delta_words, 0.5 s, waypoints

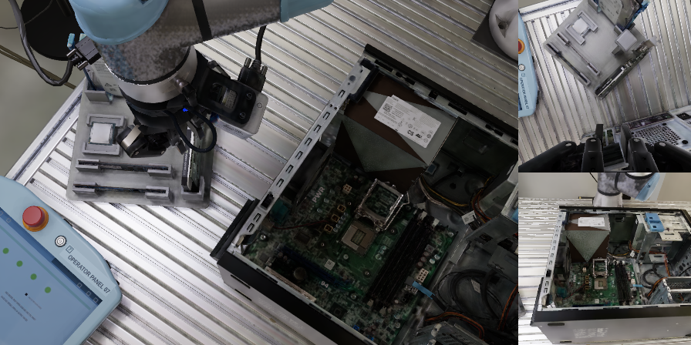R -84 691 263, 5 100 1, 76 -4 65, 23. Camera 951, 0 95 30, 100 0 0

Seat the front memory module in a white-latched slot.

R left 101 down 25 away 7 tipnear 2 ccw 36
